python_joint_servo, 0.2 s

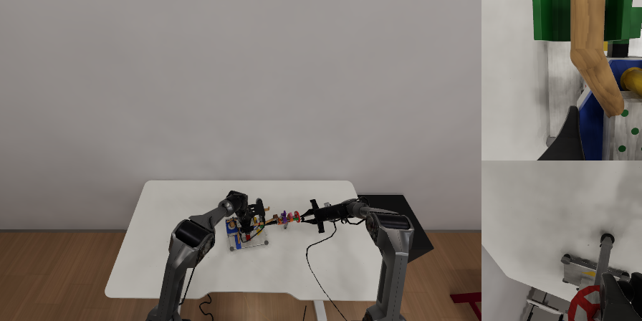R joints -7 131 -74 65 52 16, 417 -196 92, 14 70 -70, -93 -15 -34, 15. L joints -29 125 -88 -8 49 55, 380 64 118, 4 -16 -99, -99 -17 -1, 64. Camera -49 76 1019, 67 2 -75, 1 -100 -2
right.servo_j([-0.114, 2.288, -1.291, 1.129, 0.915, 0.282])
right.gripper.move(0.015)
left.servo_j([-0.508, 2.189, -1.538, -0.138, 0.856, 0.965])
left.gripper.move(0.064)

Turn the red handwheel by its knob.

right.servo_j([-0.120, 2.262, -1.245, 1.141, 0.912, 0.256])
right.gripper.move(0.012)
left.gripper.move(0.022)
